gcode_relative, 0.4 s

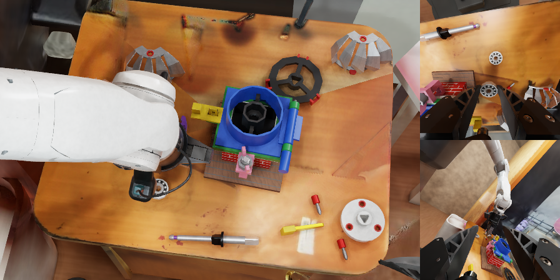R 204 -189 215, 37 93 8, 69 -33 64, 51. L 432 70 86, 24 -8 -97, 28 96 -1, 32. Camera 95 19 924, 39 -1 -92, -2 -100 0

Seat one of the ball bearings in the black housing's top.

T2 G91 G1 X-8.4 Y-5.1 Z21.3 A-0.1 B-0.2 C-2.3 S0.0
